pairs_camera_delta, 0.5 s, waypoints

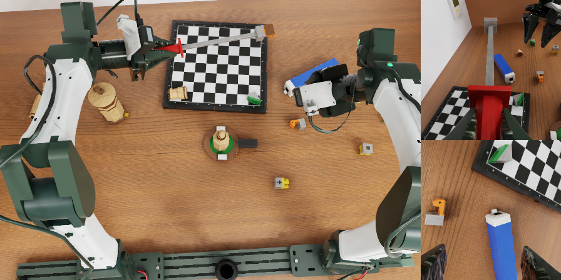R 239 -108 823, -40 -3 92, -26 -95 -14, 56. L -84 -190 739, 95 -16 28, 20 97 -14, 20. Camera 895, -1 -33 -94

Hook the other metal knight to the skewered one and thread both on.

R: position x=+23 y=+36 z=+54 rotation rx=-22.2 ry=+14.2 rz=+5.8 grip=-1 | L: rotation rx=-0.1 ry=+0.0 rz=+0.0 grip=-20
